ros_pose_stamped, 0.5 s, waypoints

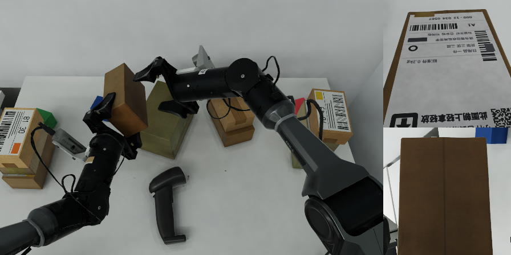R 417 56 258, 29 81 -51, -14 -49 -86, 93. L 385 119 233, 98 -20 -3, 13 48 87, 83. Camera -19 -9 779, 55 -3 -83, -1 -100 3
right_pose: {position: {x: 0.4171, y: 0.0557, z: 0.2580}, orientation: {x: -0.859, y: 0.132, z: -0.093, w: 0.485}}
right_gripper: {position: 0.0929}
left_pose: {position: {x: 0.3848, y: 0.1185, z: 0.2326}, orientation: {x: 0.420, y: 0.582, z: 0.285, w: 0.635}}
left_gripper: {position: 0.0834}

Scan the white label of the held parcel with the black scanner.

right_pose: {position: {x: 0.3360, y: -0.0135, z: 0.2257}, orientation: {x: -0.932, y: 0.078, z: -0.117, w: 0.334}}
right_gripper: {position: 0.0935}
left_pose: {position: {x: 0.3818, y: 0.1441, z: 0.2156}, orientation: {x: 0.499, y: 0.533, z: 0.351, w: 0.587}}
left_gripper: {position: 0.0431}
